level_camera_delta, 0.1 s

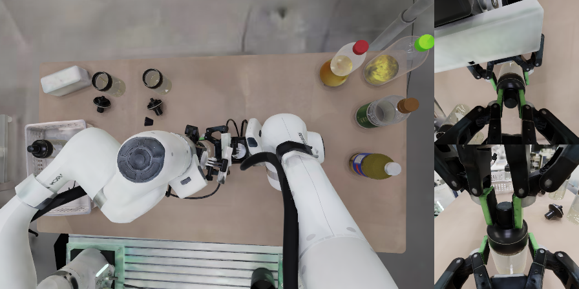R -168 779 -10, -97 24 -3, -4 -1 100, 63. L -161 717 -11, 1 100 1, -22 1 -97, 22. Camera 852, -14 99 1, 99 14 0

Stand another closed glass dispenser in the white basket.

R500503500499500499519 L501499500500500500478
